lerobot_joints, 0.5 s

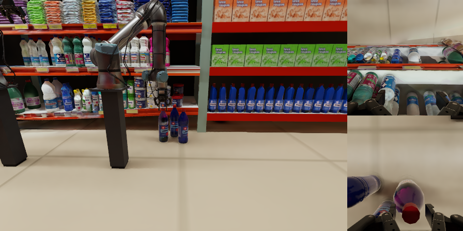R joints 38 -39 131 -181 -90 -52, 360 -600 275, -1 0 -100, 0 100 0, 55. L joints 72 -126 113 -102 -82 -15, 372 413 900, 45 1 -90, 1 100 2, 88. Camera -962 -732 644, 95 3 -30, 3 -100 0
{"right_j1.pos": 37.9, "right_j2.pos": -39.5, "right_j3.pos": 130.6, "right_j4.pos": -181.0, "right_j5.pos": -90.2, "right_j6.pos": -51.8, "right_grip.pos": 62, "left_j1.pos": 72.3, "left_j2.pos": -125.7, "left_j3.pos": 112.9, "left_j4.pos": -102.2, "left_j5.pos": -81.6, "left_j6.pos": -14.7, "left_grip.pos": 100}

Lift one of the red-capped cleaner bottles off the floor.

{"right_j1.pos": 37.9, "right_j2.pos": -38.2, "right_j3.pos": 130.2, "right_j4.pos": -181.9, "right_j5.pos": -90.2, "right_j6.pos": -51.8, "right_grip.pos": 11, "left_j1.pos": 72.3, "left_j2.pos": -125.7, "left_j3.pos": 112.9, "left_j4.pos": -102.2, "left_j5.pos": -81.6, "left_j6.pos": -14.7, "left_grip.pos": 100}
